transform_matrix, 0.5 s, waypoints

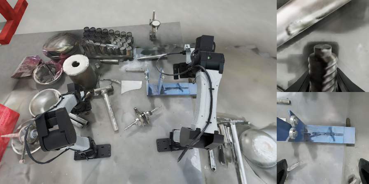R 275 -282 302, 47 -2 -88, -3 -100 1, 98. L 256 285 14, 15 4 -99, 26 -97 0, 33. Camera -116 -34 873, 48 -2 -88, -9 -100 -2
right matrix: 0.882 -0.027 0.470 0.275 -0.020 -1.000 -0.020 -0.282 0.470 0.008 -0.883 0.302; gripper: 0.098
left matrix: 0.954 0.257 0.154 0.256 0.254 -0.966 0.040 0.285 0.159 0.001 -0.987 0.014; gripper: 0.033

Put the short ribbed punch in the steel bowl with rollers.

right matrix: 0.883 -0.027 0.469 0.275 -0.020 -1.000 -0.020 -0.282 0.470 0.008 -0.883 0.302
left matrix: 0.954 0.257 0.155 0.254 0.254 -0.966 0.039 0.284 0.159 0.002 -0.987 0.061; gripper: 0.000
